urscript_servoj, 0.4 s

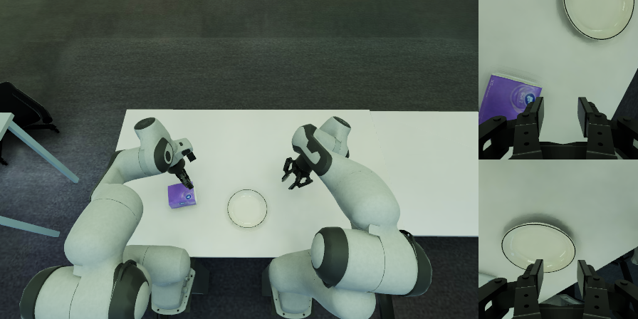R joints 12 -18 -21 -146 16 107 -8, 336 -225 202, -30 41 -86, -79 -62 -2, 34. L joints 0 -31 -2 -154 -17 111 19, 314 182 228, -18 -26 -95, -82 -49 29, 34. Camera -88 -39 1172, 48 2 -88, 3 -100 0
servoj([0.2105, -0.3061, -0.3688, -2.5437, 0.2857, 1.8663, -0.1429]) # right
rq_move(152) # right
servoj([0.0009, -0.5472, -0.0402, -2.6802, -0.3040, 1.9338, 0.3339]) # left
rq_move(154) # left

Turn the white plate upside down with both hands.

servoj([0.2617, -0.1898, -0.4293, -2.5487, 0.3923, 1.8820, -0.5149]) # right
servoj([-0.0149, -0.4766, -0.0537, -2.7373, -0.4785, 2.0078, 0.1994]) # left
rq_move(152) # left
